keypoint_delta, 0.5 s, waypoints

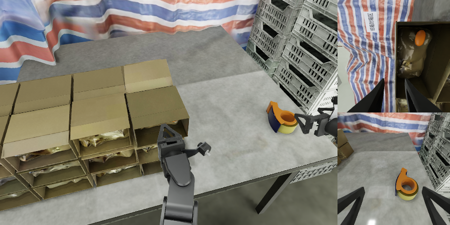R 499 584 544, -28 33 90, 96 2 29, 99. L -16 509 406, -26 -1 97, 0 100 1, 34. Camera 800, -1 73 69, 100 1 0

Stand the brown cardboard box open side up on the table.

L493501535499492499499506499
